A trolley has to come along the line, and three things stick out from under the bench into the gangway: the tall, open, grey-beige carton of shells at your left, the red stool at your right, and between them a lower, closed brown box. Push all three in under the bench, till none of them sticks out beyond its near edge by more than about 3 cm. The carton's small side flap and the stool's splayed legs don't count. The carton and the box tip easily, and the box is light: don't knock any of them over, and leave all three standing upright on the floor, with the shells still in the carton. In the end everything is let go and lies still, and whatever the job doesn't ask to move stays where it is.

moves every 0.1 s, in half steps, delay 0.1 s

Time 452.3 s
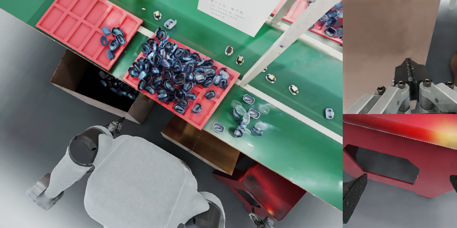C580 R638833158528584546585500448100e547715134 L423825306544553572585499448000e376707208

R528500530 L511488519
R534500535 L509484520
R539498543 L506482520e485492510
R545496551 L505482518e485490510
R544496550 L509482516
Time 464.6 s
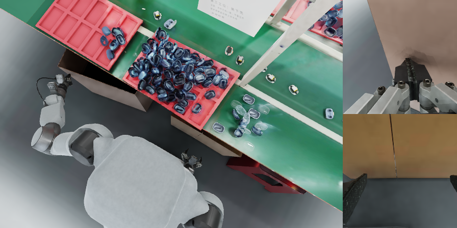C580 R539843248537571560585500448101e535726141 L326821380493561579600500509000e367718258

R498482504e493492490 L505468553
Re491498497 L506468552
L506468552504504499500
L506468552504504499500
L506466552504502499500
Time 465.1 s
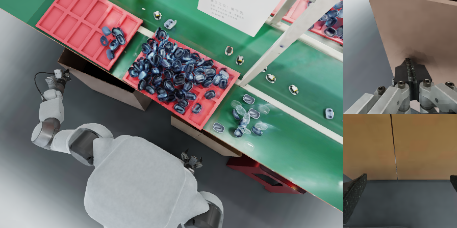C580 R539839248537571560585500448101e535724139 L325817387493561579600500509000e367718264

L505468550507502500500
L505468550507502500500
L506468552504504499500
L508466550
L508466550506502501500
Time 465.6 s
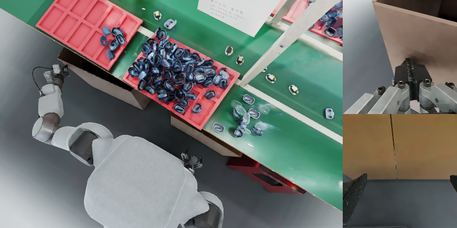C580 R539839248536571560586500448101e535724139 L323814393493561579600500509000e368717269

L508468550506502501500
L508470550504502499500
L508468550506504498500
L510468549506504498500
L508468548
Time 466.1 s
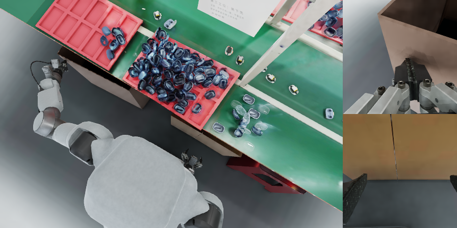C580 R539839248536571560586500448101e535724139 L322811400493561579600500509000e369717276

L508468548
L508468548
L510468549
L510468549
L511468548
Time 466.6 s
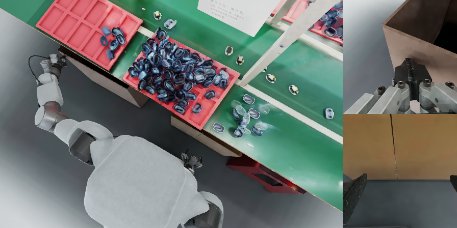C580 R539839248536571560586500448101e535724139 L322808407493561579600500509000e371716282

L510470546
L512472531
L512474518
L514480493
L514484471
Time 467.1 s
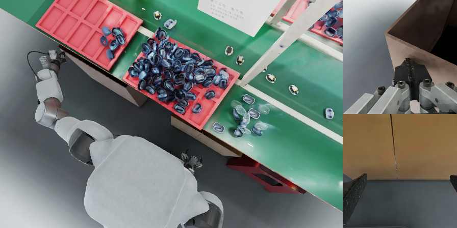C580 R539839248536571560586500448101e535724139 L322804411493560580600500509000e371715284

L514488447501502502540
L508492427498502501540
L510492440498502501540
L506480445498502501540
L509468443500502500540
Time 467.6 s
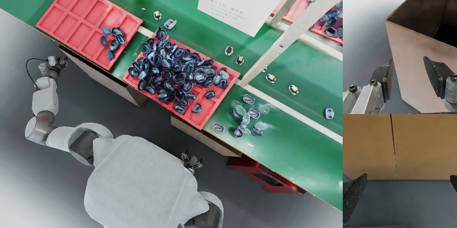C580 R539839248536571560586500448101e535724139 L324801399494559581600499508044e363712266

L504466442498500501540
L506458449498500501535
L508442458500502500522
L504440463500502500511e478452447
L502448472e482458459
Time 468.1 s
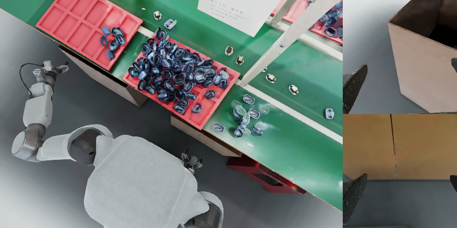C580 R539839248536571560586500448101e535724139 L325790388494558581600499509098e358705251

L504458481
L503464486
L500470490
L500476490
L500484493
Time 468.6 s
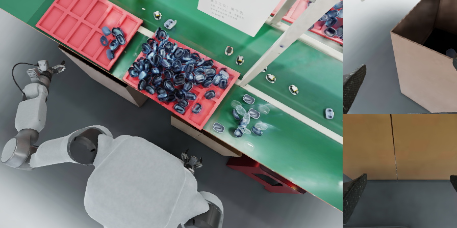C580 R539839248536571560586500448101e535724139 L326780384494559581600499508100e356698244

L500490493
L500490493
L498488494
L499486496
L499488496
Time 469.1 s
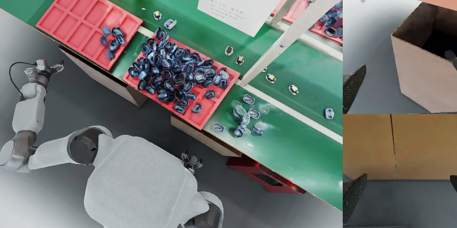C580 R539839248536571560586500448101e535724139 L326776383494559581600499508100e355696242

L499494496
L499500496
L499502496
L499502496
L498502497
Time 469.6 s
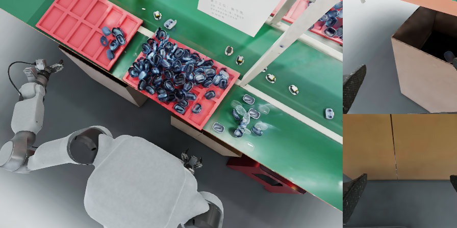C580 R539839248536571560586500448101e535724139 L326775383494558581600499508100e355696241

L498504497
hold
hold
hold
hold
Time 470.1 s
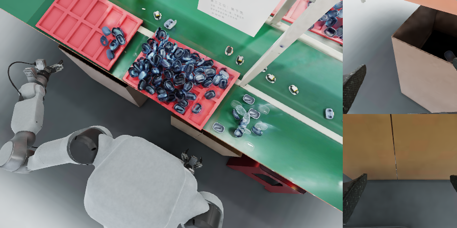C580 R539839248536571560586500448101e535724139 L326775383494559581600499508100e355695241

hold
hold
hold
hold
hold
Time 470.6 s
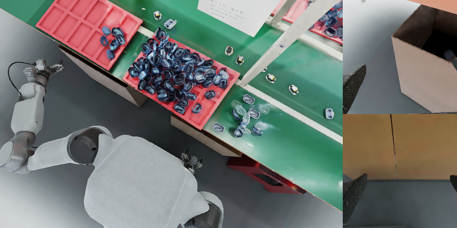C580 R539839248536571560586500448101e535724139 L326775383494559581600499508100e355695241

done
